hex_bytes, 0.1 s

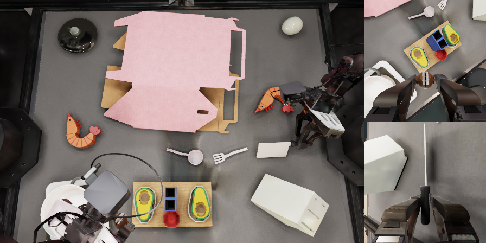R 286 665 106, -31 70 -64, -4 66 75, 11. L -119 514 -61, 29 95 14, 81 -16 -56, 29. Camera 698, -1 97 24, 100 1 0

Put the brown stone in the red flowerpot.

800800800800800800FFF7FA86584685A7DA745FFF
